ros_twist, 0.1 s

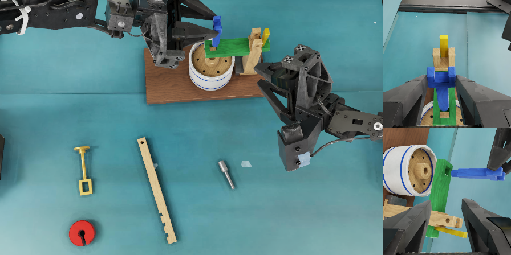R 112 -113 187, 54 70 -46, 46 21 86, 25. L 199 -29 205, 6 -92 -38, -100 -7 1, 25. Camera -157 4 837, 27 0 -96, 0 -100 0

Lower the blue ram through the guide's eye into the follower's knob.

right_twist: {linear: {x: 0.000, y: 0.000, z: 0.000}, angular: {x: 0.00, y: 0.00, z: 0.00}}
right_gripper: {position: 0.026}
left_twist: {linear: {x: -0.007, y: 0.010, z: -0.012}, angular: {x: 0.00, y: 0.00, z: 0.00}}
left_gripper: {position: 0.000}
